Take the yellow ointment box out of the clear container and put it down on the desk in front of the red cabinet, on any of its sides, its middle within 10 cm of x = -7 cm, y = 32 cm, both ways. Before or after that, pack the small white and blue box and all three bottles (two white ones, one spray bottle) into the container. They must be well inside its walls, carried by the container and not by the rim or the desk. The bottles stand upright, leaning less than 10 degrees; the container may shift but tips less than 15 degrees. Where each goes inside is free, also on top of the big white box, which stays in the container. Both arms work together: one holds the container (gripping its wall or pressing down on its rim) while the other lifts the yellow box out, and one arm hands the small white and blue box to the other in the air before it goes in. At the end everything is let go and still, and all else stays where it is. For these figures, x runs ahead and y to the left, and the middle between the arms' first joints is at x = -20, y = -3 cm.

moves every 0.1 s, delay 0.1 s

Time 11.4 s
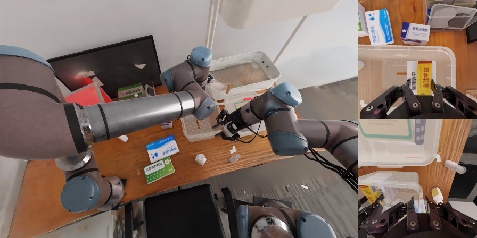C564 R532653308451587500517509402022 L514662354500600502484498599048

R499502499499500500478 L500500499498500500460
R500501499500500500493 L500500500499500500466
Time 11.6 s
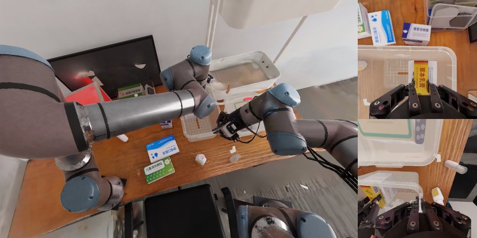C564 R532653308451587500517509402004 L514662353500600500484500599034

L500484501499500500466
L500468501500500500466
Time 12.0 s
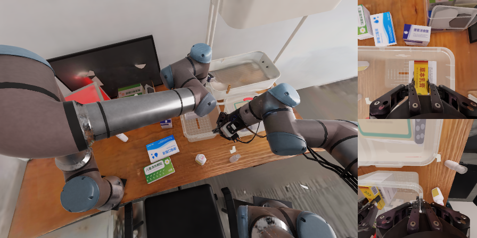C564 R532653308451587500517509402004 L514656353499600499483501599034

L487435491501489500490
L477441483501486500490
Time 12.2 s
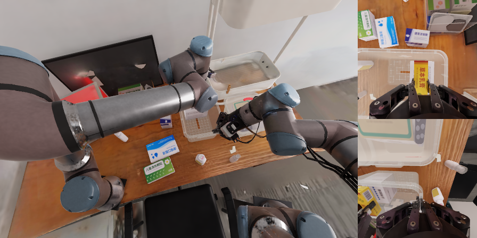C564 R532653308451587500517509402004 L513648353499600499480501598034

L456456468501483500490
L439469454501482500490
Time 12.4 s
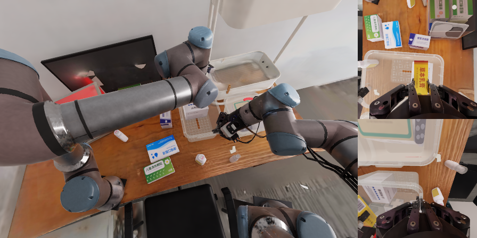C564 R532653308451587500517509402004 L511643351500600500475500597034

L423487443500481500490
L414499436500481500490
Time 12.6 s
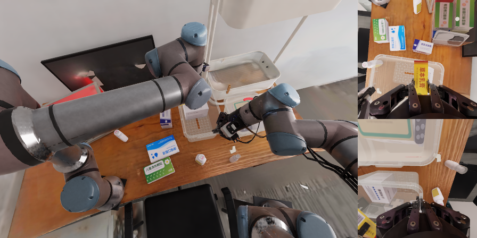C564 R532653308451587500517509402004 L500640343500600499465500594034

L408508432500481500490
L406514430501480500490
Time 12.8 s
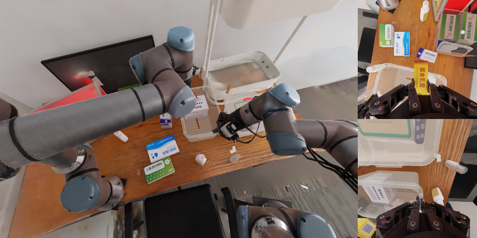C564 R532653308451587500517509402004 L492640338500600499460500592034

R500500499500500500535 L405517429501481500490
R500499499500500500535 L404519429501481500490
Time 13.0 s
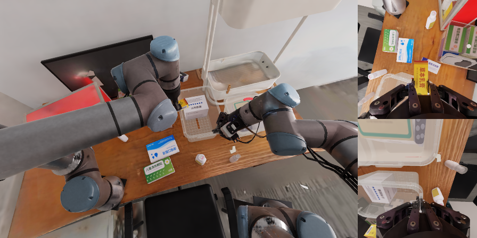C564 R532653308451587500517509402004 L478642327500600499451500587034

R500499499500500500535 L405523430501481500490
R501499499500500500535 L405526430501481500490
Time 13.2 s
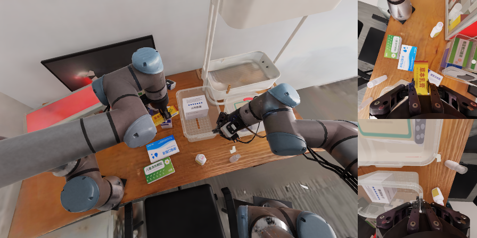C564 R532654307451587499517509402022 L466644318500600500444500583034

R506487499499502498523 L406534431500481500490
R511476498499505496509 L407540432500480500490
